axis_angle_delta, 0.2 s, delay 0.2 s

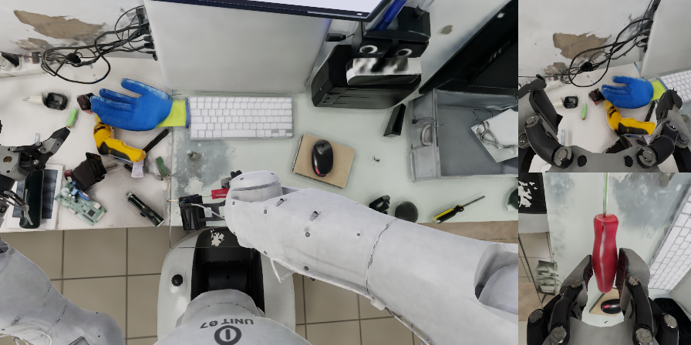R 326 -17 100, 13 13 -98, 98 16 15, 29. L 459 350 225, 94 -25 -24, -25 -97 2, 120. Camera 303 1 757, 10 -12 -99, -2 -99 12

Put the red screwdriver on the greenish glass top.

right position: -1.5 1.5 0.1; rotation: 0.00 0.18 -0.98 17.3; gripper: 0.0
